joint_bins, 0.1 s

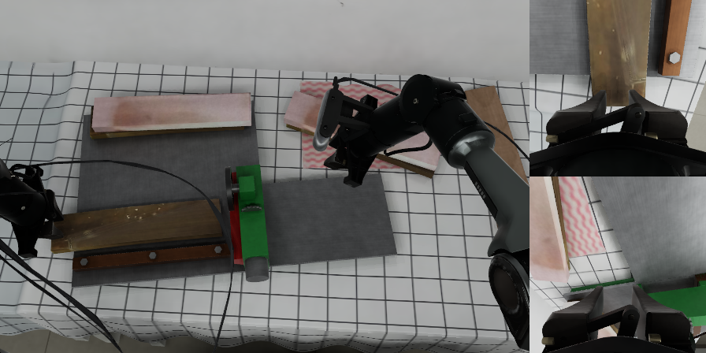R joints 19 109 -88 28 58 -76, 391 -69 131, 11 46 -88, -99 16 -4, 29. L joints 19 95 -52 -10 53 -73, 258 382 66, 2 -12 -99, -98 -20 1, 23. Camera -12 -8 876, 43 6 -90, 8 -100 -2

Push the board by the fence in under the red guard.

133 125 128 128 127 131 55 133 130 127 130 128 131 41
